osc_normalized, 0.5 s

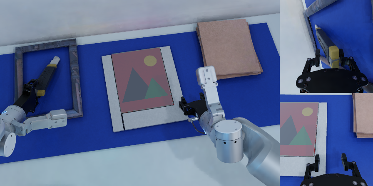R 541 -114 72, 76 11 -65, 15 -99 0, 49. L 624 337 49, 81 -24 -53, -51 15 -84, 38. Camera 88 77 1013, 46 -4 -89, -8 -100 0

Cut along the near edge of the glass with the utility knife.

[0.000, 0.000, 0.000, 0.000, 0.000, 0.000, -0.42, 0.017, -0.013, -0.061, 0.061, 0.237, -0.003, -0.53]
